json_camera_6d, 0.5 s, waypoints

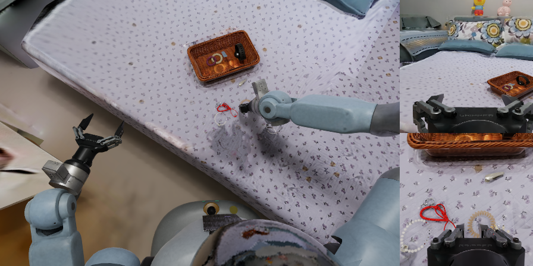R 186 -115 991, -16 -10 98, 94 -33 11, 26. L -286 -51 718, 25 -80 55, 97 23 -11, 104. Camera 926, 0 -33 -94
{"right": {"position": [0.186, -0.115, 0.991], "rotation": [-0.312, -0.939, -0.148, 0.937, -0.329, 0.114], "gripper": 0.026}, "left": {"position": [-0.286, -0.051, 0.718], "rotation": [0.038, -0.562, -0.826, 0.968, 0.225, -0.108], "gripper": 0.104}}

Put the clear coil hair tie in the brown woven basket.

{"right": {"position": [0.184, -0.111, 1.006], "rotation": [-0.312, -0.938, -0.148, 0.937, -0.330, 0.115], "gripper": 0.027}, "left": {"position": [-0.286, -0.051, 0.718], "rotation": [0.038, -0.562, -0.826, 0.968, 0.225, -0.108], "gripper": 0.104}}
